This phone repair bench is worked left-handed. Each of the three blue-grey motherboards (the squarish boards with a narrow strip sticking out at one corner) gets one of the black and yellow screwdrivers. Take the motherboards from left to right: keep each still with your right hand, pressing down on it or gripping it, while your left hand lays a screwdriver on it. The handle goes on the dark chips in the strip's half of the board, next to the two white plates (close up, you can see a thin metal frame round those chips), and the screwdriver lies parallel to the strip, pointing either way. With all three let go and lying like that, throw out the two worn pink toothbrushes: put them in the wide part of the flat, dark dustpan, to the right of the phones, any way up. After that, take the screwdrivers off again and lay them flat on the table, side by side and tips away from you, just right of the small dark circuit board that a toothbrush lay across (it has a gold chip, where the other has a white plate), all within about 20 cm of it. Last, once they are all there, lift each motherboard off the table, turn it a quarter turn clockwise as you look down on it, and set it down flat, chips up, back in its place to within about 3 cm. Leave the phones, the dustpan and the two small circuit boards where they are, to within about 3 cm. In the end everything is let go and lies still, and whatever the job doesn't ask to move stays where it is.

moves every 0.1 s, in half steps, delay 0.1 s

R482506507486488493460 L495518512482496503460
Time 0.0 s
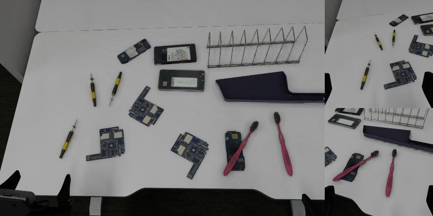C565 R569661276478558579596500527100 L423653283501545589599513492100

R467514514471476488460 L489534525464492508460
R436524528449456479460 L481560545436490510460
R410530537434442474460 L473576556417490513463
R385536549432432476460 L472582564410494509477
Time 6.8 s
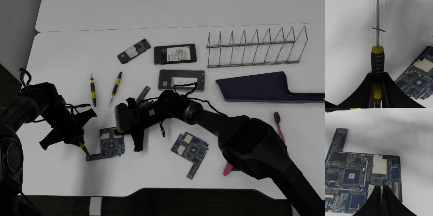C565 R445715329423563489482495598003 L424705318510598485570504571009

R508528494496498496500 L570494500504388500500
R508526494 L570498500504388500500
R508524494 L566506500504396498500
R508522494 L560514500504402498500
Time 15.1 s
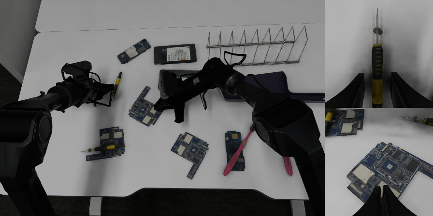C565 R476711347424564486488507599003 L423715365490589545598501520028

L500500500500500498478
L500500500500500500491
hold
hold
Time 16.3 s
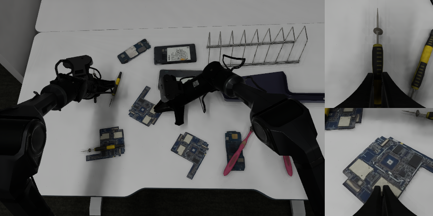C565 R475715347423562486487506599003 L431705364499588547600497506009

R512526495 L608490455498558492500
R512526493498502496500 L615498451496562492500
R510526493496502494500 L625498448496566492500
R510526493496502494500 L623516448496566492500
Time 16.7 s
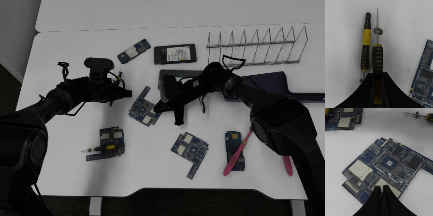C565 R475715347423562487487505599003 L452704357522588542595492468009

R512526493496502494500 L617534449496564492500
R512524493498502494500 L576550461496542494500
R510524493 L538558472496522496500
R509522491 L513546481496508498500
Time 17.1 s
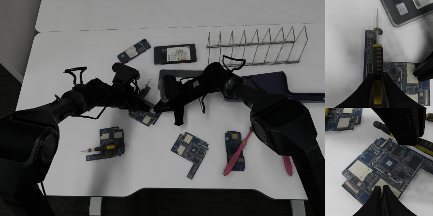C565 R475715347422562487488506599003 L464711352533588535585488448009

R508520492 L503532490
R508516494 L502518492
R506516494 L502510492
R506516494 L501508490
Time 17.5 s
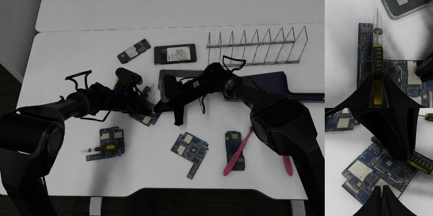C565 R475715347422562487488506599003 L464713353533587535585489448009

R506514496 L501506488
R506514496 L501506490
R506514496 L501506488
R506514494 L502504492
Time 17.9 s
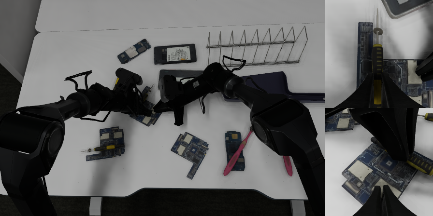C565 R475715347422562487488506599003 L463713352533588535585488448009

R506514494 L502504494
R506514496
R506514496
R506514496
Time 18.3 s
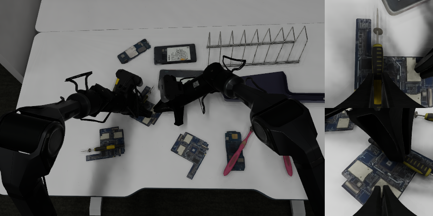C565 R475715347422562487488506599003 L464714351533588534585488448009

R506514496
R506514494
R506514494 L500500500500500500520
R506514494 L500498500500500500520
R506514496 L500490500500500498511
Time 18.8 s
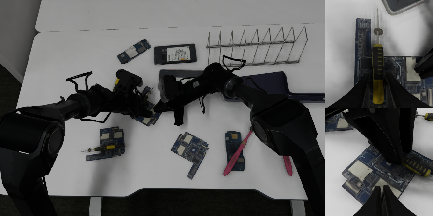C565 R475715347422562487488506599003 L464714351533588534585488448027

R506514496 L500482500
R506514496 L492462506504496504500
R506514494 L483440515509492509500
R498486496 L462444536521482517500
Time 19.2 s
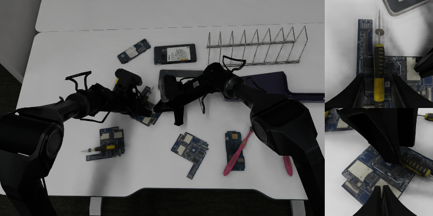C565 R475715347422562487488506599003 L462711351531588535586490450028

R492458500 L445454557533474520500
R488444501 L432468574545468513500
R482428507 L425474581548466503500
R482406505502500502500 L426484573544470493500
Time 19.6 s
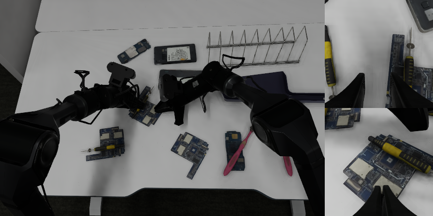C565 R477715347427567486490510599003 L452706362514580558593509465028

R482410505502498506500 L443492558531480482500
R482390505504500508500 L445504555530484470500
R503396486495518490500 L464532540520490473500
R524404464486538471500 L478552529515494479500
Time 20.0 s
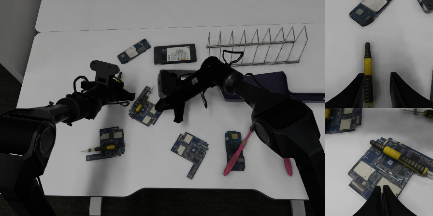C565 R478709346429570487493512599003 L443708369516570569597503474028

R537422452476548459500 L489548515507496488500
R543440449471552456500 L496534508506498494500
R551450445463554456500 L498514506506500496500
R557454440455556459500 L496502508
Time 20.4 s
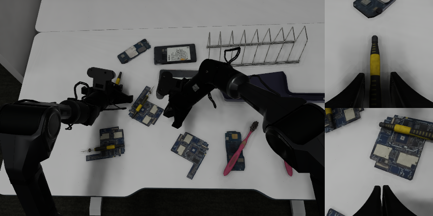C565 R489705335452587489531528591003 L443715370519568571597499475028

R554454439450552465500 L496498506
R550454437448546471500 L496498504
R537454448459534482500 L496498502
R526456460467526492500 L496498502
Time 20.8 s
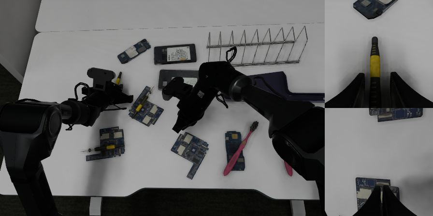C565 R497704325465591475556541572003 L443715371519567572597499475028

R511456481484516499500 L496498502
R500456498494510504500
R490454505500504508500
R488454507502502508500
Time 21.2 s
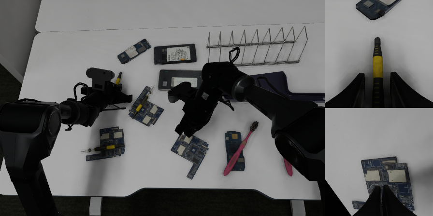C565 R500704322468590470563544564003 L442715371519567572597499476028

R488456507503502510500
R488454507503502510500
R488462507502502508500
R488474507502500506500
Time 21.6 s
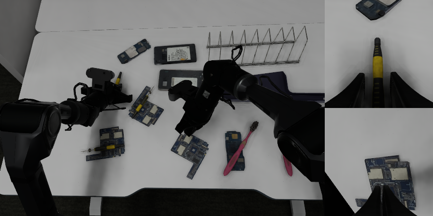C565 R500700322465589471562545564003 L442715371519567572597499475028

R492486504
R496494502
hold
hold
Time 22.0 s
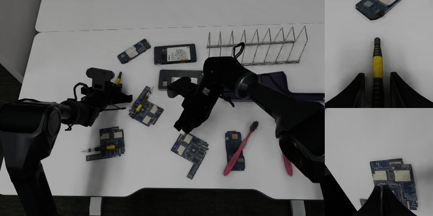C565 R499699323464589471561546564003 L443715371519567572597499475028

hold
L500498500500500500479
L500498500500500500479
L500500500498500500492
hold
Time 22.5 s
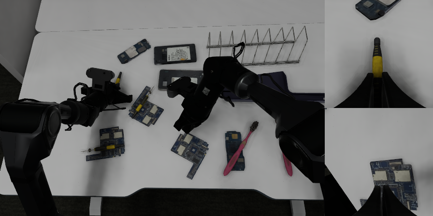C565 R499699323464589471561546564003 L443715371519567572597499475009

hold
hold
R500524500 L500486500
R500550502 L500472500
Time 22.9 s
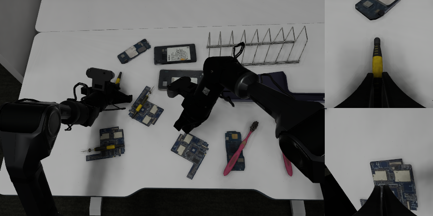C565 R499699323464589471561546564003 L443715371519567572597499475009

R500582504 L517448475500502502500
R500612504 L535426452502504502500
R506606500 L565440408504510502500
R510588495 L585466375502514502500
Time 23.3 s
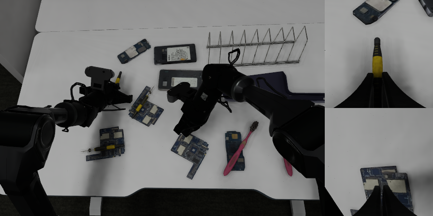C565 R498712324463589472561546564003 L449706360521568570596500472009

R512562495 L593486356502514504500
R510546493 L593488356506514504500
R508532494 L594486360508514504500
R508528494 L590486362508512502500
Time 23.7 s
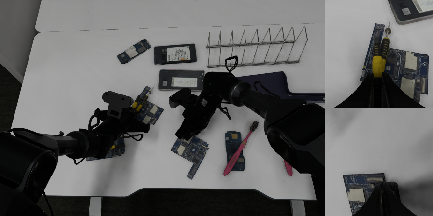C565 R499716324462588472561547565003 L466705334526569568593502462009

R509528491 L590486360508512502500
R509528491 L588488360508512502500
R509528491 L586488361508510504500
R509528491 L584490361506510504500
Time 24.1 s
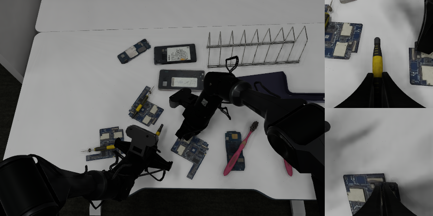C565 R499716324462588472560547564002 L482704309532568566588504453009

R508526492 L595494388506510504500
R508524494 L615496415506510502500
R508526494 L600506504506506502500
R508524494 L575514582506504502500
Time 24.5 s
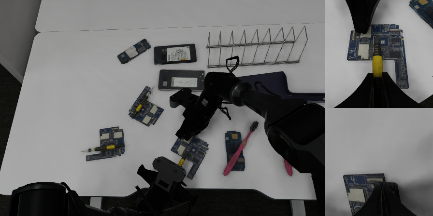C565 R499716324462588472560547564002 L499705300535566566586506449009

R508524492 L540534594
R508524494 L526550565
R508524494 L518546525
R508524494 L513534509
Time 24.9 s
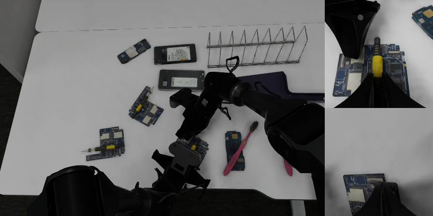C565 R499716324462588472560547564002 L502712309534567566585508448009

R508524494 L508514506
R508524494 L508502508
R508524494 L508496508
R508524492 L506494508
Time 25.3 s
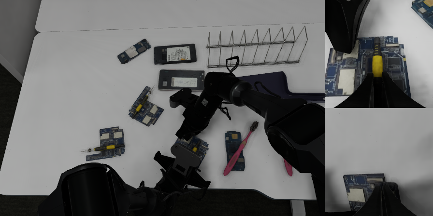C565 R499716324462588472560547564002 L502714309535567565585507447009

R508524494 L506494508
R508524494 L506494508
R508524494 L504496506
R508524494 L502498504
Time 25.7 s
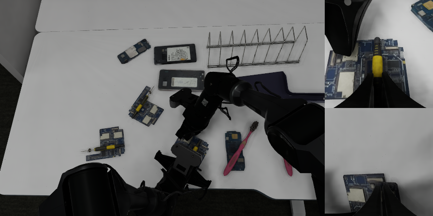C565 R499716324462588472560547564002 L503714310535566566585507448009

R508524494
R508524494
R508524494
R508524494
R508524494
R508524494 L500498500500500500520
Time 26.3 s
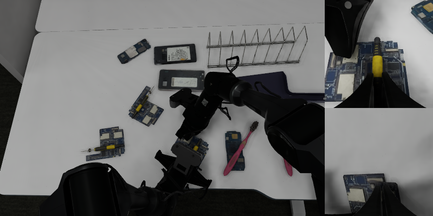C565 R499716324462588472560547564002 L503714310535566566585507448013

R508524494 L500498500500500500520
R508524494 L500486500500500502511
R508524494 L500474500
R508524494 L480458501485490489500
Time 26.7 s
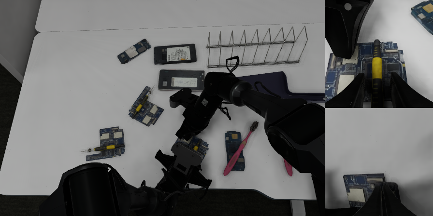C565 R499716324462588472560547564002 L503712310535565567585508448028

R508524494 L462448500468478476500
R508524494 L432462500446460461500
R508524494 L412484497431448452500
R502506496 L401502494425436448500
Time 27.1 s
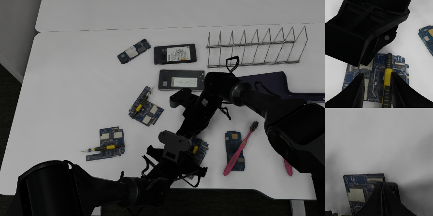C565 R499716324462588472560547564002 L493704314536574557593475473028

R496486500 L403506492425432450500
R494476502 L405506492427426458500
R490468507 L405506490428424462500
R494448500500504498500 L405508490430420468500
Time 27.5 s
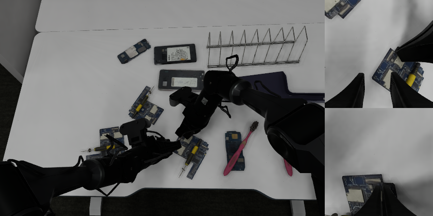C565 R499714325463589472562546563002 L479703316534583544586453521028

R498430496502506498500 L405508488430416472500
R533430490507536488500 L403508486433412482500
R565440484513564479500 L399504490433408490500
R587460483512584473500 L396500496438404500500
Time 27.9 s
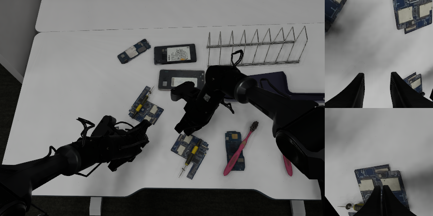C565 R505705322465592482578539549002 L461704316526593526548464580028

R594472490514592471500 L398498496440406508500
R592476492510592469500 L403500494445410515500
R588478493506590470500 L405504492447418523500
R587478489502588470500 L425506488457436525500
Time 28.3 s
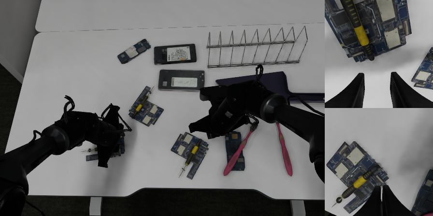C565 R521702320480598500598520503002 L446704319509599510503490599028

R591480486500590470500 L441504486467452522500
R587480487496586472500 L465504482479472515500
R585480483492580474500 L483502481487486509500
R569484484491562481500 L493502482490496505500
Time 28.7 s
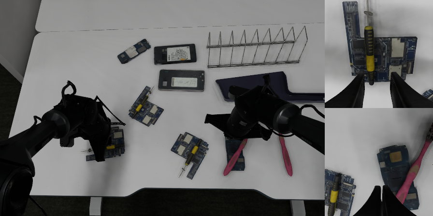C565 R532700318494600504592507463002 L441704319501600503488498599028

R555486489491550485500 L495502484492500502500
R536488494495530490500 L497504484492500500500
R520488497500516494500 L497504484492500500500
R510488501502506498500 L497502488494502500500
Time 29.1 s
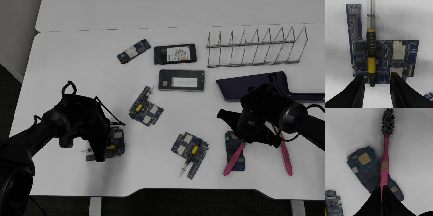C565 R539699316501600501583500444002 L440704318501600501487499599028

R508490502 L499502490
R506490502 L500502494
R506490500
R506492500
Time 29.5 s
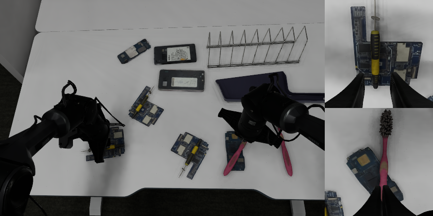C565 R539699316501600501583500444002 L440704318500600500488500599028

R504494500
hold
hold
hold
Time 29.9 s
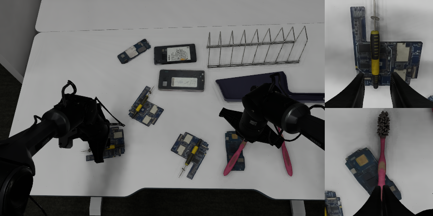C565 R539698316501600501583499444002 L440704318501600500488500599028

hold
R500512502500500500529
R500526502500498500529
R498532502500498500516
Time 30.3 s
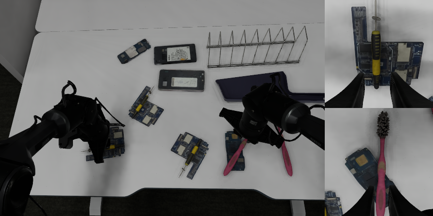C565 R540699316502600501583499444030 L440704317501600499488501599028

R498538502
R498530502
R498522500
R498514500
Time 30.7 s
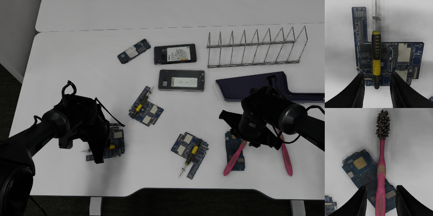C565 R540702316502600501583499444031 L440704317501600499488501599028

R500512500
R500512500
R500512500
R500510500
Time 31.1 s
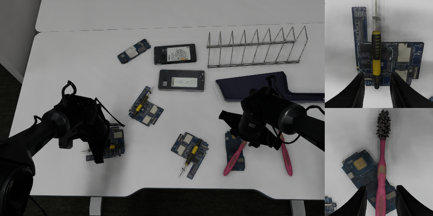C565 R540703316502600501583499444031 L440704317501600499488501599028

R500506500
hold
hold
hold
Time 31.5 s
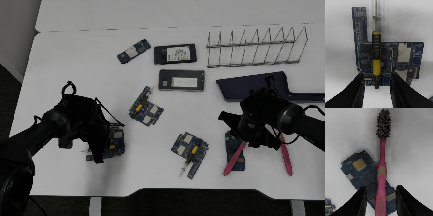C565 R540703316502600501583499444031 L440704317501600499488501599028

R502520502
R506540504500502500500
R506552506
R504554506
R502542504
